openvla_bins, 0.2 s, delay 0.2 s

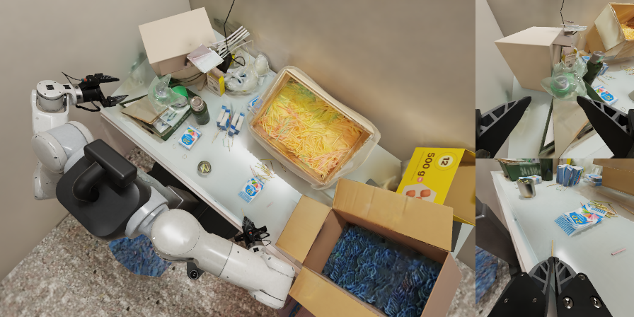R 36 283 1189, -24 -56 79, 95 -31 6, 3. L -495 -295 1081, 70 -29 65, 51 84 -18, 82. Camera 1231, 0 -20 -98

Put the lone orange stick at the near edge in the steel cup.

122 120 119 128 128 128 0 128 128 128 128 128 128 255
